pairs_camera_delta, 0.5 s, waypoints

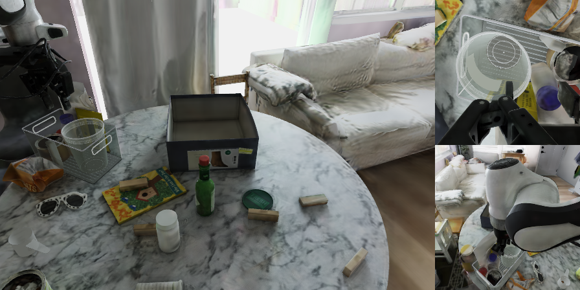R -441 -108 780, 8 83 55, -97 -6 24, 55. Camera 576, 2 -81 -58

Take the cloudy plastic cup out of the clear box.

position x=+6 y=+66 z=+43 rotation rx=+0.4 ry=-0.1 rz=+0.1 grip=-17
